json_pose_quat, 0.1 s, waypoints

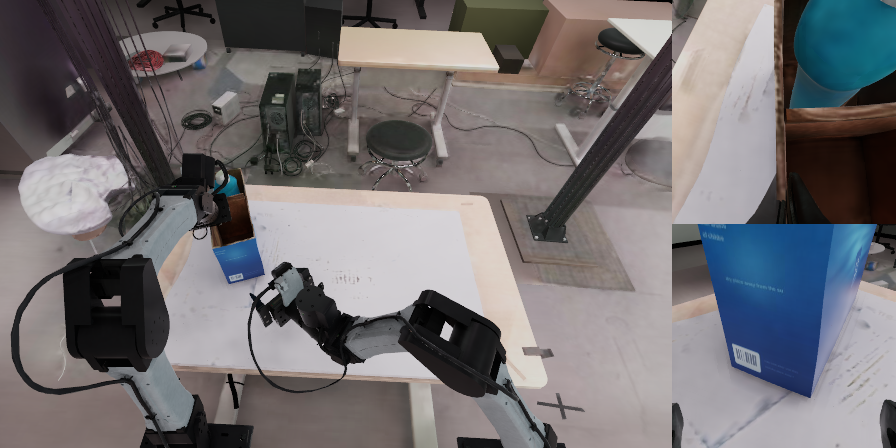R 316 204 82, 65 73 -20, 75 -66 1, 98. L 460 369 149, 56 22 -80, 36 -93 -1, 3. Camera -90 50 796, 64 1 -77, 4 -100 2
{"right": {"position": [0.316, 0.204, 0.082], "rotation": [0.254, -0.705, -0.322, -0.578], "gripper": 0.098}, "left": {"position": [0.460, 0.369, 0.149], "rotation": [0.062, -0.933, -0.172, -0.309], "gripper": 0.003}}

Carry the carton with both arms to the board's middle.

{"right": {"position": [0.327, 0.216, 0.077], "rotation": [0.225, -0.724, -0.282, -0.588]}, "left": {"position": [0.455, 0.363, 0.149], "rotation": [0.056, -0.934, -0.180, -0.303], "gripper": 0.000}}
